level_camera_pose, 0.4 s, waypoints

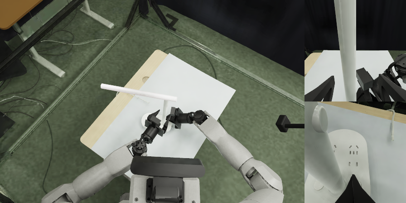R 82 1322 519, -87 47 17, 19 0 98, 0. L 64 1137 466, 55 11 83, 83 1 -55, 59. Camera 1374, 1 90 43, 100 -1 0
R521831380413547517519500598000 L516784366555511583583501445059

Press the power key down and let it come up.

R521832380414547517519499598000 L514782364554511584584501446060
